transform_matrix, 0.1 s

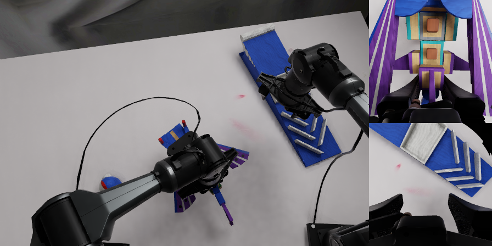R 335 -207 161, 17 6 -98, -63 -76 -15, 79. L 172 -2 120, 7 0 -100, 54 -84 4, 31. Camera -4 -1 843, 42 6 -91, -8 -99 -10
right matrix: 0.756 -0.633 0.167 0.335 -0.649 -0.759 0.060 -0.207 0.088 -0.153 -0.984 0.161; gripper: 0.079
left matrix: 0.837 0.542 0.069 0.172 0.544 -0.839 0.000 -0.002 0.058 0.038 -0.998 0.120; gripper: 0.031

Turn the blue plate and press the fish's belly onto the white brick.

right matrix: 0.756 -0.633 0.166 0.335 -0.649 -0.759 0.060 -0.207 0.088 -0.153 -0.984 0.161; gripper: 0.080
left matrix: 0.846 0.530 0.061 0.171 0.529 -0.848 0.031 0.003 0.068 0.006 -0.998 0.118; gripper: 0.000
